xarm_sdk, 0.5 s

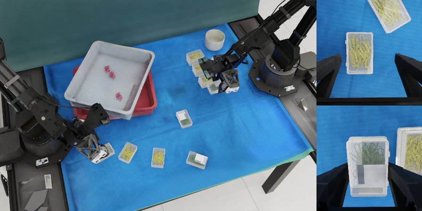R 6 -205 62, 10 18 -98, 99 2 10, 41. L -115 284 82, 7 -47 -88, -96 -26 6, 66. Camera -646 269 1039, 54 -19 -82, -32 -95 1
right.set_servo_cartesian([5.7, -205.3, 61.7, 173.9, -10.3, 92.0])
right.set_gripper_position(526)
left.set_servo_cartesian([-115.2, 283.7, 82.3, 175.8, -28.2, -72.9])
left.set_gripper_position(836)

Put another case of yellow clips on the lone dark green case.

right.set_servo_cartesian([5.9, -205.1, 61.6, 174.0, -10.3, 91.9])
right.set_gripper_position(392)
left.set_servo_cartesian([-109.3, 288.1, 71.0, 179.8, -27.8, -75.4])
left.set_gripper_position(845)
